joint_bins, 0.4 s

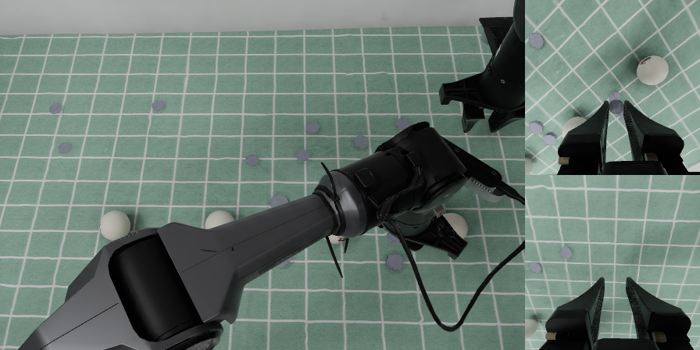R joints 3 119 -90 0 62 1, 423 -284 59, 5 0 -100, 1 -100 0, 32. L joints -60 140 -126 3 70 -21, 275 -160 44, 14 -10 -99, -64 -77 -2, 21. Camera 10 -13 689, 47 4 -88, 0 -100 -4

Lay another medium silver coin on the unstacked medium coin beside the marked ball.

128 129 127 129 128 128 83 128 132 131 128 120 128 24
